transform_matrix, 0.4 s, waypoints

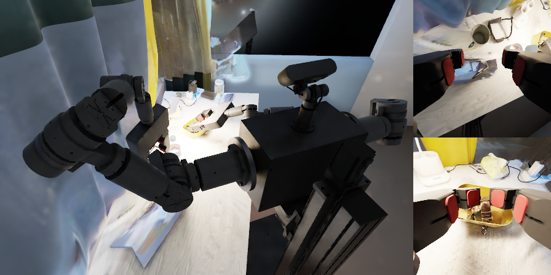R 713 131 65, 69 44 -58, 62 -77 15, 2. L 324 421 221, 31 -2 -95, 60 -78 21, 106. Camera -431 449 981, 71 -25 -66, -33 -94 0
right matrix: 0.377 0.623 0.686 0.713 0.466 -0.767 0.441 0.131 0.801 0.153 -0.579 0.065; gripper: 0.002
left matrix: 0.743 0.596 0.306 0.324 0.630 -0.776 -0.019 0.421 0.226 0.207 -0.952 0.221; gripper: 0.106

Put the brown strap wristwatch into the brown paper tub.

right matrix: 0.380 0.622 0.685 0.716 0.476 -0.766 0.432 0.133 0.793 0.162 -0.587 0.064; gripper: 0.000
